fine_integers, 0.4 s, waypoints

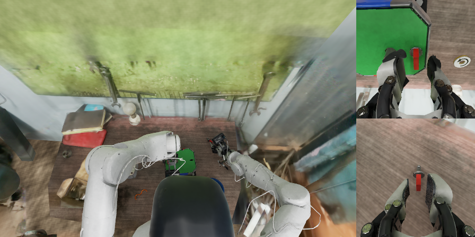R 569 -210 42, 72 51 -47, 58 -82 -1, 25. L 421 52 131, 0 0 -100, -11 99 0, 31. Camera 78 20 1211, 49 -1 -87, 1 -100 2
56926,-21026,4166,-23416,-7375,-13985,2537,42061,5153,13078,-1793,31317,53,3053

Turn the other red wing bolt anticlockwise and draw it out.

55005,-19747,5733,-22754,-6131,-11616,2482,42096,5149,12131,-1930,31350,-53,0
